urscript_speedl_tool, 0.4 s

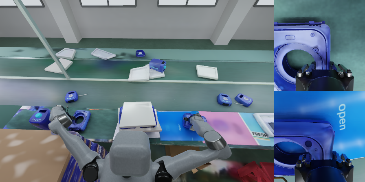R 546 1145 561, 13 86 49, -97 0 26, 53. L -721 1150 562, 1 98 20, -100 0 7, 34. Camera 1191, -1 76 65, 100 1 0

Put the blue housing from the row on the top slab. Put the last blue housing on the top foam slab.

speedl(in_tool([-0.028, 0.066, -0.129, -0.17, 0.02, -0.33]), a=5) # right
rq_move(164) # right
speedl(in_tool([-0.047, -0.086, -0.117, -0.04, -0.13, -0.23]), a=5) # left
rq_move(215) # left
